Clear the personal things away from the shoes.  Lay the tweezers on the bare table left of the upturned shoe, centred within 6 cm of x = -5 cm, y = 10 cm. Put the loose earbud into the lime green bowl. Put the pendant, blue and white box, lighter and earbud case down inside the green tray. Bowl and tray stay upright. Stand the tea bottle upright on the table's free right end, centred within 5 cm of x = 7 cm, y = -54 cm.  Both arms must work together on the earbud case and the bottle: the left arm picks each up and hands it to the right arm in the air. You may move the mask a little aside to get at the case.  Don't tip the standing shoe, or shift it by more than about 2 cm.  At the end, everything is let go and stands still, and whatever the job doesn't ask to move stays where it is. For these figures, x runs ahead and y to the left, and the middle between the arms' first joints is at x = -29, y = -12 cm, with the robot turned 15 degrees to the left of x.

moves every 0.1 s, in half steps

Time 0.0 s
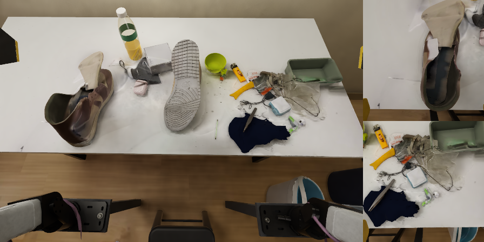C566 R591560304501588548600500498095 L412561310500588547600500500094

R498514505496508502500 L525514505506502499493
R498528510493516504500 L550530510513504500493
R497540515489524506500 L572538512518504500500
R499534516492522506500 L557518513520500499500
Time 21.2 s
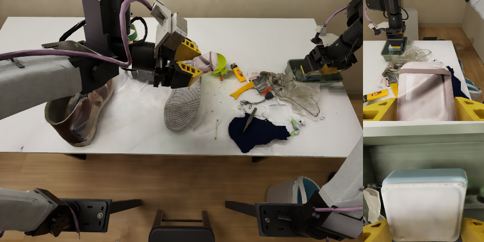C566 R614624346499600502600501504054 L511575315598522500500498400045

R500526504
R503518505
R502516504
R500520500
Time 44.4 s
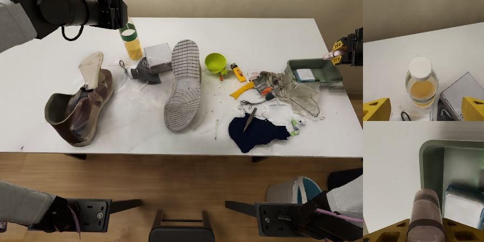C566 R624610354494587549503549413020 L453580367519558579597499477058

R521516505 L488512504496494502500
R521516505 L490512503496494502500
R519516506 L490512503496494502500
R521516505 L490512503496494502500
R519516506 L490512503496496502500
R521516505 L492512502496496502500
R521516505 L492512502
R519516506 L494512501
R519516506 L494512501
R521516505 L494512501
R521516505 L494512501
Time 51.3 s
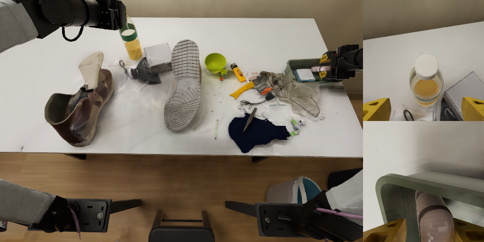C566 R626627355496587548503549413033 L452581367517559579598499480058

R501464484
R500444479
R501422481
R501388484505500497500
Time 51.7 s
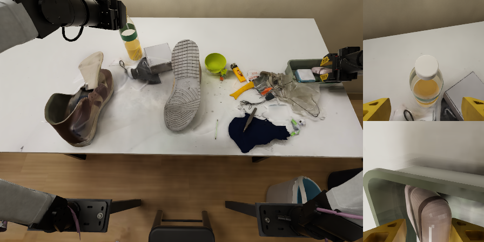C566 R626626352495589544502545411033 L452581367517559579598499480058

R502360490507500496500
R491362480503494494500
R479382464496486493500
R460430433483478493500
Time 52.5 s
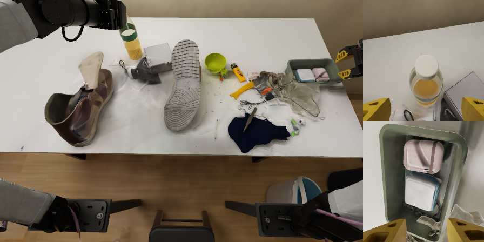C566 R622609340494594533518534408033 L452581367517559579598499480058

R447486431479470491500
R447484426478468489500
R447484422476466488500
R454486430479472491500
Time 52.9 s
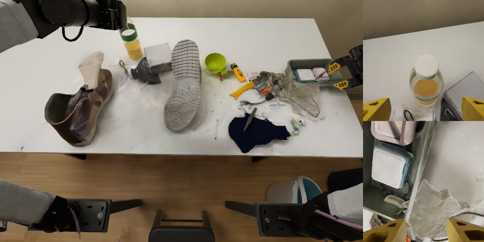C566 R615610330493598520534521408033 L452581367517559579598499480058

R451488424476470490500
R450492418474466489500
R458490429478472489500
R456494426476472490500
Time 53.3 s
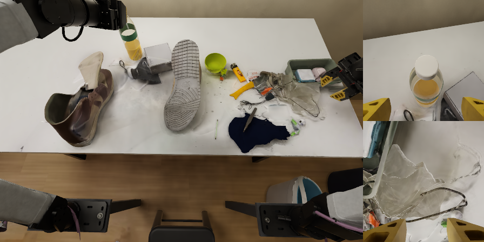C566 R609612321495600508547510413033 L452581367517559579598499480058

R460498428479474491500
R463498434480476492500
R467502443487484493500
R474504455494490494500
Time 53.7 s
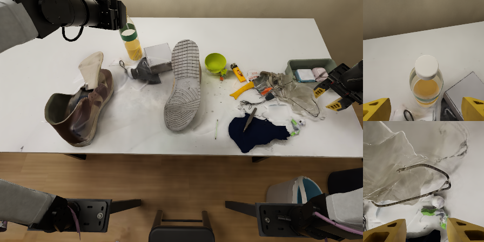C566 R604614312497600498556500417033 L452581367517559579598499480058

R478508459498496496500
R481504474
R486502482505498497500
R485498485505498497500
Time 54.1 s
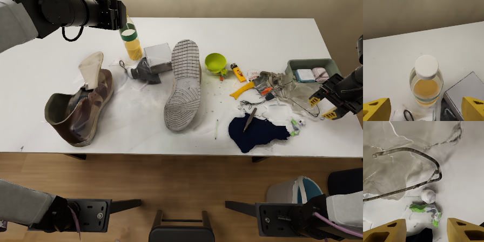C566 R602617308497600496557499418033 L452581367517559579598499480058

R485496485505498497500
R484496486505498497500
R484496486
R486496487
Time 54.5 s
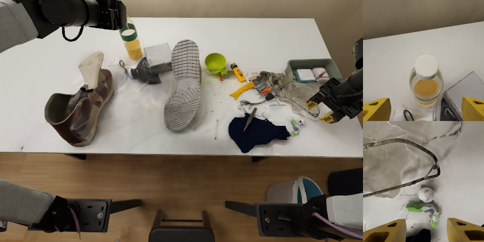C566 R601620306498600497558499418033 L452581367517559579598499480058

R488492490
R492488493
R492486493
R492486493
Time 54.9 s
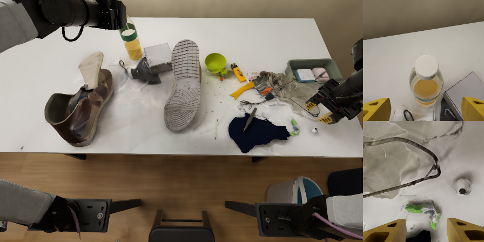C566 R601620306498600498558499418033 L452581367517559579598499480058

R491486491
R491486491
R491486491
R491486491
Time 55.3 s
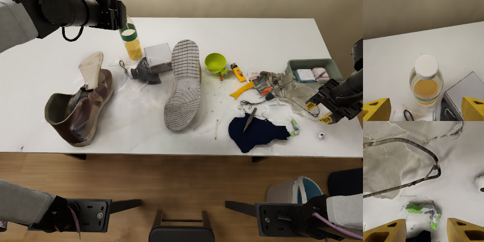C566 R601620306498600498558500418033 L452581367517559579598499480058

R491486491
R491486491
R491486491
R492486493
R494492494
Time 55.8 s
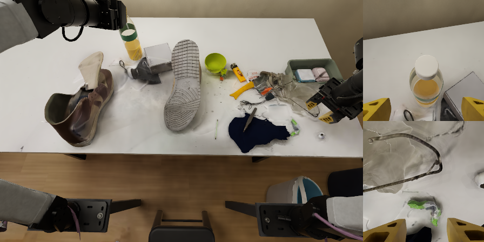C566 R600618306499600500559501419033 L452581367517559579598499480058

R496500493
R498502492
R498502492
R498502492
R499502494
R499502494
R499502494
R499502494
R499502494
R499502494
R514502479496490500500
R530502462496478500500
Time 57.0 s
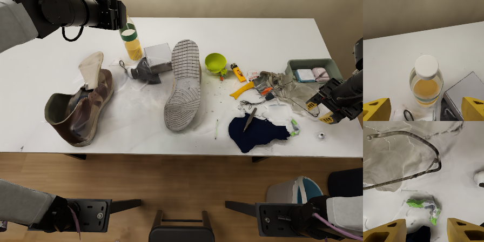C566 R600618305499600499560500420033 L452581367517559579598499480058

R539500454497468499500
R545498456499468498500
R537496467500466500500
R523498479500474500500
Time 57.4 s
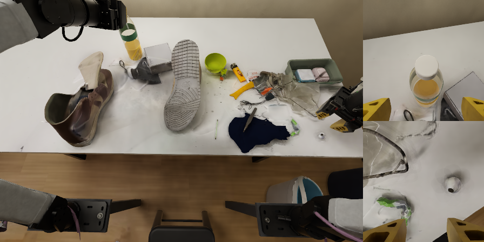C566 R606618299499600499569500428033 L452581367517559579598499480058

R519500481500476500500
R516500483500480500500
R518500483500482500500
R519500485501484502500
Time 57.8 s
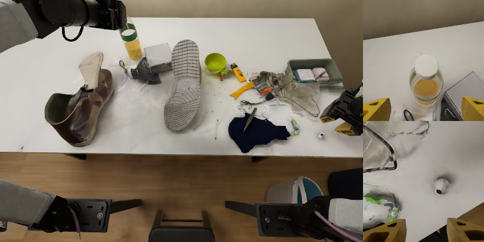C566 R608618296499600498575499434033 L452581367517559579598499480058

R518500483501484502500
R517500484501484502500
R514498488503486501500
R510498493503488501500
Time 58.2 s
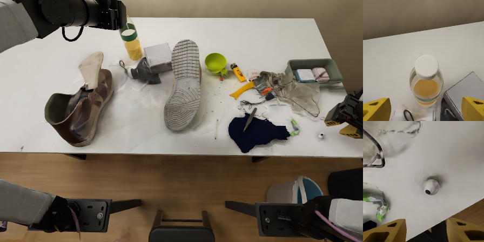C566 R611618294499600498579500438033 L452581367517559579598499480058

R506498494501492502500
R504500498
R504500500
hold
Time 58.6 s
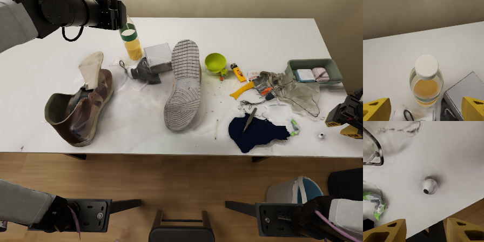C566 R611618294499600498580500440033 L452581367517559579598499480058

hold
hold
hold
hold
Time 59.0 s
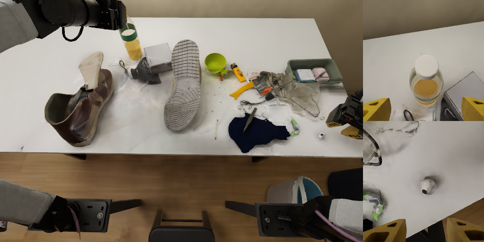C566 R611618293499600498580500440033 L452581367517559579598499480058

hold
hold
hold
hold
